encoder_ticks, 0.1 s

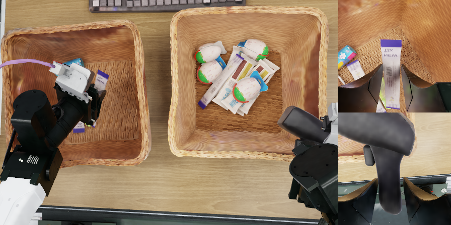R joints 35 72 81 -79 15 37, 205 -192 236, 40 -3 -92, -7 -100 0, 40. L joints -4 78 39 1 18 13, 359 240 101, 72 -35 -60, -43 -90 2, 29. Camera 286 -11 855, 3 11 -99, 2 -99 -11
2446,2864,2972,1152,2219,2472,40,1999,2936,2494,2064,2251,2194,29

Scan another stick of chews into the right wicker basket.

2446,2864,2972,1152,2219,2472,0,2004,2932,2495,2069,2257,2195,25
